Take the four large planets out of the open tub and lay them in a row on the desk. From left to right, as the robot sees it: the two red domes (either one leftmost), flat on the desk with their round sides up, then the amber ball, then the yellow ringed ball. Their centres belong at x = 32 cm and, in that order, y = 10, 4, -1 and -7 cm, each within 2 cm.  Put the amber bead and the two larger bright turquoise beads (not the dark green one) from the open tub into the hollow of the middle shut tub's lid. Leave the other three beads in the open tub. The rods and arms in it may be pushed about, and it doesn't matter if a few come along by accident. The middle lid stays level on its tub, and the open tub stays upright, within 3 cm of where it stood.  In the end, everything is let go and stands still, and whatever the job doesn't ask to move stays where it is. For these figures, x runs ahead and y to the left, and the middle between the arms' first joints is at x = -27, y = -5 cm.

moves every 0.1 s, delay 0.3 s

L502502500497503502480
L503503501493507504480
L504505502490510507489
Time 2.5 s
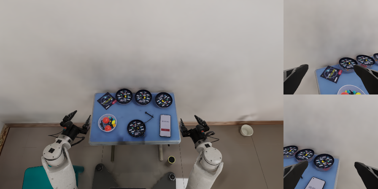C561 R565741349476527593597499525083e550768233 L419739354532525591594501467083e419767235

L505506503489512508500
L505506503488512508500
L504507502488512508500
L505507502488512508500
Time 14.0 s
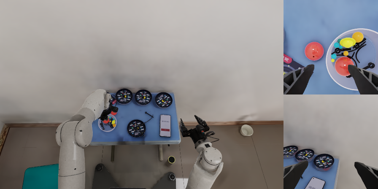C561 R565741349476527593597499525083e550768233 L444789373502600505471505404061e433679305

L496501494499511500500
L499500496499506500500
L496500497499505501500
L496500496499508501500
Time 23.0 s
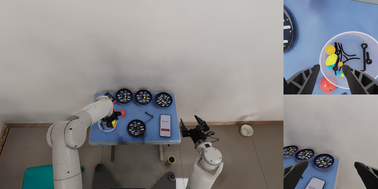C561 R565741349476527593597499525083e550768233 L453788363505600508402506482041e429671302

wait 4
L500510500500500500488
L500520501500500500488
L501522501500500500493
L501518502
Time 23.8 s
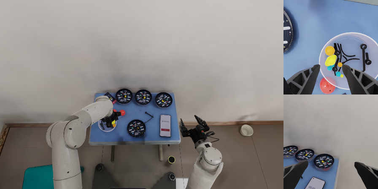C561 R565741349476527593597499525083e550768233 L453789363505600507402506482038e429672302

L501514503
L501512502
L501506502501500501485
L501502501500500501485
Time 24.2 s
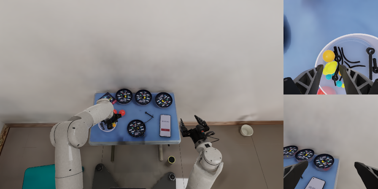C561 R565741349476527593597499525083e550768233 L453797363505600507402506482029e430677304

L500500501500500500491
L500500501500500500492e496502500
L500500501500500500492
L501489501
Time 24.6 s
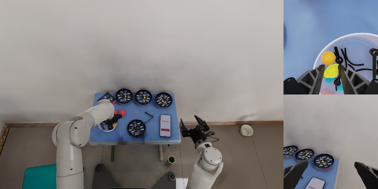C561 R565741349476527593597499525083e550768233 L453799364504600507402506482024e430679305

L501478501
L500470501
L501469499
L501481500
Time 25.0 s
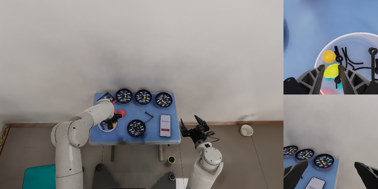C561 R565741349476527593597499525083e550768233 L453795364504600507402506482024e429677304

L501494499e493498498
L500500498e493501500
hold
hold
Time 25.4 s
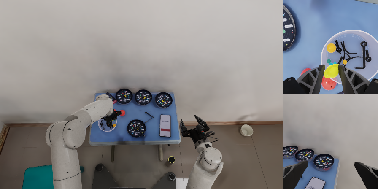C561 R565741349476527593597499525083e550768233 L453786364504600507402506482024e428671302

hold
hold
hold
hold
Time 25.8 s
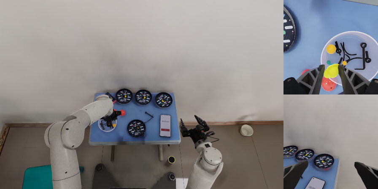C561 R565741349476527593597499525083e550768233 L453787364505600507402506482024e427671302

hold
L513500506503495500490
L527500511505491500490
L536500511505491500490
L534500512506491500490
L533500512506491500490
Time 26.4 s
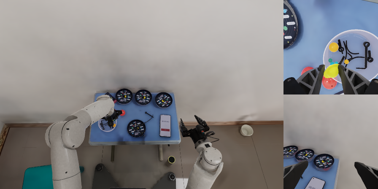C561 R565741349476527593597499525083e550768233 L459787366504599511403506475023e430672302

L533500512505491499490e514512505
L534500513505490499490e514515505
L534500513505490499490
L535500512506491500490
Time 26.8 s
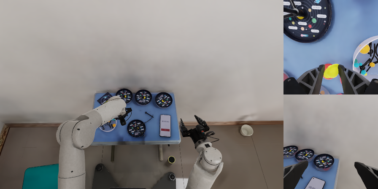C561 R565741349476527593597499525083e550768233 L472787371502598520408509462023e438675304

L533500513506490500490
L534500512505491500490
L524509514505492500490
L515516513504494499490e511528503
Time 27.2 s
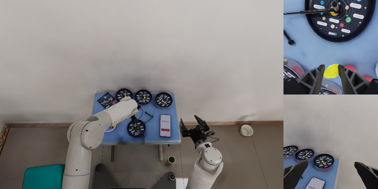C561 R565741349476527593597499525083e550768233 L486787376498596528415513450023e446682305

L507518510502495499490e507527502
L508513508502496499490
L506508506
L503508504
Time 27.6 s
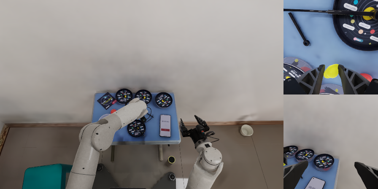C561 R565741349476527593597499525083e550768233 L493793381496595532420516442023e453690305

L500508504
L501507502
L501506502
L501505502
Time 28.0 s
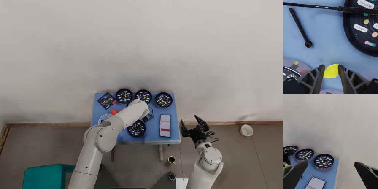C561 R565741349476527593597499525083e550768233 L495796383495594534421517441023e455696305

L501505502
L501505501e498510500
L501505501e497510500
L501503500500499499514
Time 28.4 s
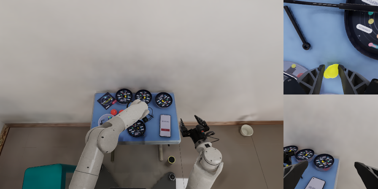C561 R565741349476527593597499525083e550768233 L495799383495594534421517441023e456699305

L500500501500499500508
hold
hold
L502500499
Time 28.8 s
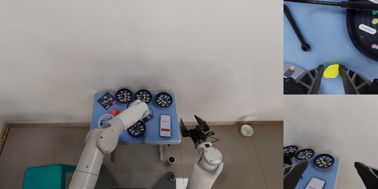C561 R565741349476527593597499525083e550768233 L494800384495594534421517441032e456701305

L502500499
L502500499
hold
hold
hold
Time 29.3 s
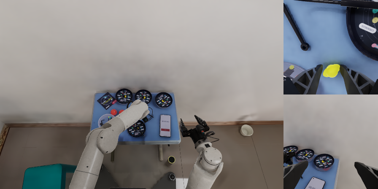C561 R565741349476527593597499525083e550768233 L495800384495594534421517441031e456701305

L500487498
L500474495
L491466494498494497506
L485466490495489495506
L476480487494486494500
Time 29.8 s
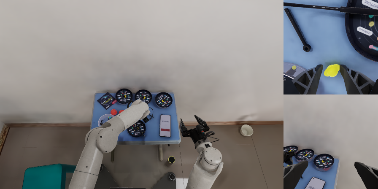C561 R565741349476527593597499525083e550768233 L495794383495594534421517441031e453697306

L473495484493486494500
L469504481492486494500e462498502
L471502483493485493500e461500500
L471503482493485493500
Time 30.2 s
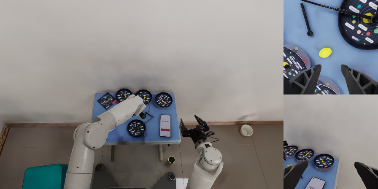C561 R565741349476527593597499525083e550768233 L486786377497597524436517425036e443687307

L472503481493486494500
L471502483493485494500
L471502483493485493500
L473501485493487494500
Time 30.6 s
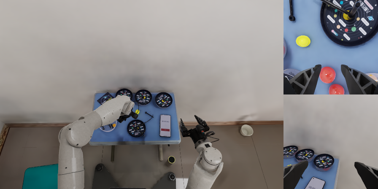C561 R565741349476527593597499525083e550768233 L473787370502599514455513411036e428686306

L477501487494489495500
L483501490496491496500e476506493
L490500495498495498500e484505495
L493501494498496498500
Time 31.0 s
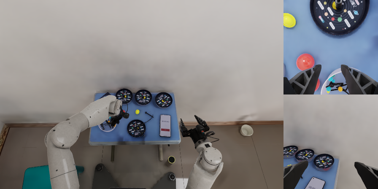C561 R565741349476527593597499525083e550768233 L463788364509599506473508404036e417686304

L491501494498495498500
L489501495498495498500
L492501496498496498500
L493500497499497499500
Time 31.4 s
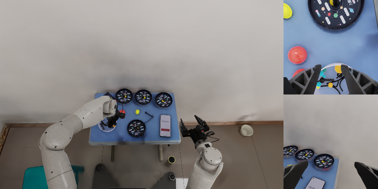C561 R565741349476527593597499525083e550768233 L458788361512599502482504402036e410688302

L494500497499497499500
L495500497499497499500
L494500498499497499500
L495500498499497499500
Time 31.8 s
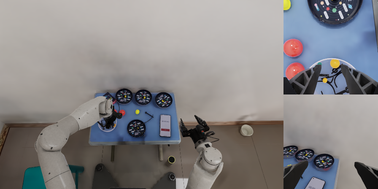C561 R565741349476527593597499525083e550768233 L455789360514599501487503401036e407688301

L496500499
hold
hold
hold
